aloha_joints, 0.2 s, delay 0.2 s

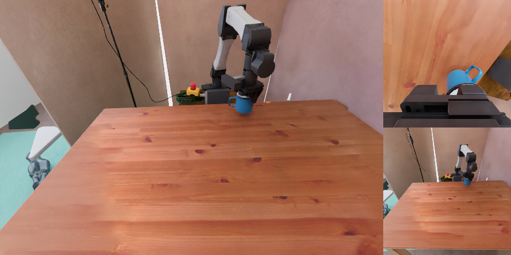R joints 8 120 105 -77 0 78, 378 95 86, -4 0 -100, -94 -33 4, 11. Camera 994 -177 419, -80 0 -59, 4 100 -6
[0.135, 2.098, 1.827, -1.337, 0.001, 1.366, 0.14]

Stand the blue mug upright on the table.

[0.135, 2.094, 1.750, -1.248, -0.003, 1.365, 0.00]
